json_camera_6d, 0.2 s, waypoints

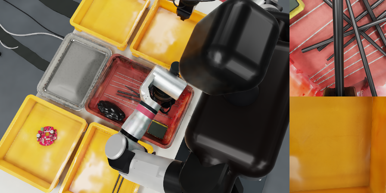R 187 -377 1060, 2 20 98, 50 -85 17, 45. L 72 5 1004, 0 22 97, -56 -81 19, 7. Camera 1104, 0 -22 -97
{"right": {"position": [0.187, -0.377, 1.060], "rotation": [-0.866, -0.486, 0.116, 0.500, -0.850, 0.166], "gripper": 0.045}, "left": {"position": [0.072, 0.005, 1.004], "rotation": [-0.831, 0.542, -0.124, -0.556, -0.810, 0.187], "gripper": 0.007}}

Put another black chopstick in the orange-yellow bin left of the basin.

{"right": {"position": [0.187, -0.377, 1.060], "rotation": [-0.866, -0.486, 0.116, 0.500, -0.850, 0.166], "gripper": 0.045}, "left": {"position": [0.052, 0.029, 0.987], "rotation": [-0.822, 0.555, -0.128, -0.569, -0.802, 0.182], "gripper": 0.000}}
